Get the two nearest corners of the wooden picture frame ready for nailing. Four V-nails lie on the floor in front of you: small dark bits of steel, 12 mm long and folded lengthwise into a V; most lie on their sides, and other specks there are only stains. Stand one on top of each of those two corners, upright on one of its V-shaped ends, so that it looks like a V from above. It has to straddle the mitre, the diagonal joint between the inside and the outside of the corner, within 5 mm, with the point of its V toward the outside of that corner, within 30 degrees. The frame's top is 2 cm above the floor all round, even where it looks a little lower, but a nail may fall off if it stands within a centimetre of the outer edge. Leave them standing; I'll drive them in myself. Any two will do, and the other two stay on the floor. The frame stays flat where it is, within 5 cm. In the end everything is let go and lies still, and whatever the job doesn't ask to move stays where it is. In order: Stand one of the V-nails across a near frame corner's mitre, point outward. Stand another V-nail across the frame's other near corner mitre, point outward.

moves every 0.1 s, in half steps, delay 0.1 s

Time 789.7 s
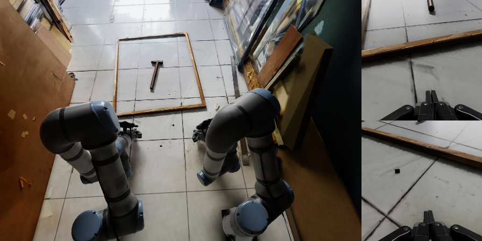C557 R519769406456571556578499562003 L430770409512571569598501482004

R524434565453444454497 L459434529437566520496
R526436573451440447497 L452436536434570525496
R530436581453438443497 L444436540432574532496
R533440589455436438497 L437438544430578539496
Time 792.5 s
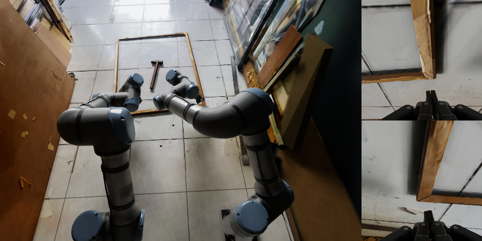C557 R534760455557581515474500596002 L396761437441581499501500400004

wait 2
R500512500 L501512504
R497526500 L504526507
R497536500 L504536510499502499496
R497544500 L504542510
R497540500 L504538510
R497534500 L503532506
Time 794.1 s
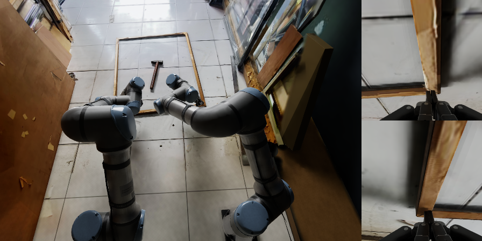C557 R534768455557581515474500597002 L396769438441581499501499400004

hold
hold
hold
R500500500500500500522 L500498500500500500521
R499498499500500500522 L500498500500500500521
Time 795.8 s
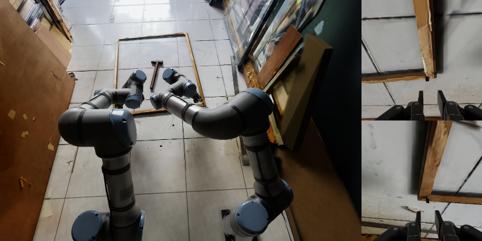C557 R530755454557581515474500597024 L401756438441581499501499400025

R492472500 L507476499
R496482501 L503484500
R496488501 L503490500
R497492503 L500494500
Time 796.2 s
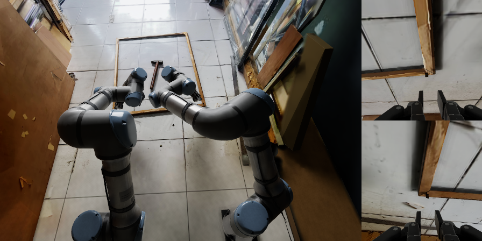C557 R529752454557581515474500597024 L402753438441581499501499400025

R497494503 L500496500
R499496501 L500496500
hold
hold
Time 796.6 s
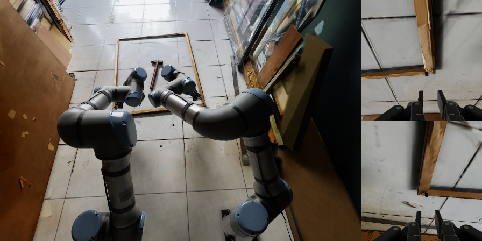C557 R528751454557581516474500597024 L402752438441581499501499400025

hold
hold
hold
hold
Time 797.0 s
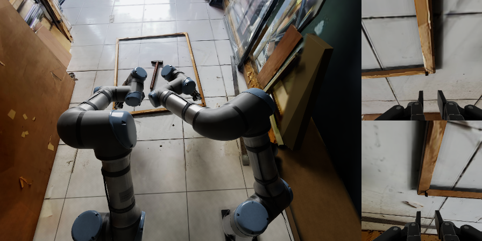C557 R528751454556581516474499597024 L402752438441581499501499400025

hold
hold
hold
hold
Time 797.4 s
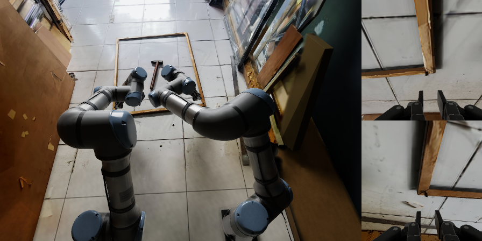C557 R528751454556581516474499597024 L402752438441581499501499400025

hold
hold
hold
hold
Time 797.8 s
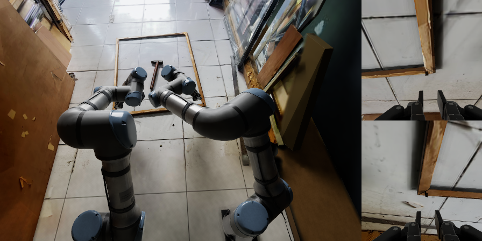C557 R528751454556581516474499597024 L402752438441581499501499400025

done
